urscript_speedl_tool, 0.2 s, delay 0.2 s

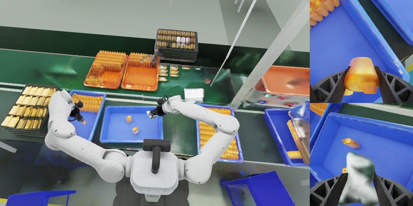R 0 1070 609, -60 78 16, 76 49 43, 41. L -511 1101 578, 11 99 -1, 72 -9 -69, 40. Camera 1273, 2 83 55, 100 -2 0

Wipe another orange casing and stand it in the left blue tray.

speedl(in_tool([0.000, 0.000, 0.000, 0.00, 0.00, 0.00]), a=5) # right
rq_move(255) # right
speedl(in_tool([-0.033, -0.019, 0.244, 0.06, -0.05, 0.07]), a=5) # left
rq_move(255) # left
